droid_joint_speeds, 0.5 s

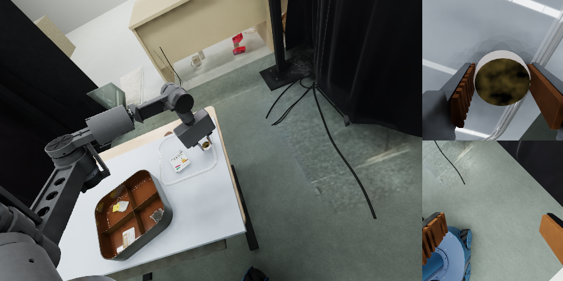R joints -81 2 112 -75 124 25, 372 -490 445, 47 1 -89, 1 -100 -1, 68. L joints -16 42 -67 -84 73 -86, 559 499 23, 0 0 -100, 91 -42 0, 35. Base. Head 38 59. Camera 293 29 644, 35 56 -75, 51 -79 -35

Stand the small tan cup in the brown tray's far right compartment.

[0.00, 0.00, 0.00, 0.00, 0.00, 0.00, 0.00, -0.15, -0.09, -0.14, -0.04, 0.14, -0.04, 0.53, 0.000, 0.000, 0.000, 0.00, 0.00]
